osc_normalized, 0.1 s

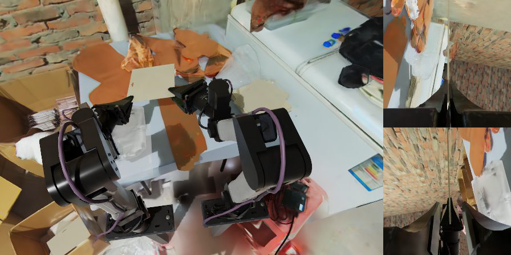R 369 2 180, 81 56 -15, -13 -8 -99, 31. L 375 157 165, 95 -30 -11, 14 9 99, 2. Camera -118 1 717, 53 -6 -84, -13 -99 0

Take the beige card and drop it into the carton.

[0.009, -0.118, -0.009, -0.073, 0.006, -0.002, 0.12, -0.079, 0.182, 0.006, -0.049, 0.043, 0.118, 1.00]
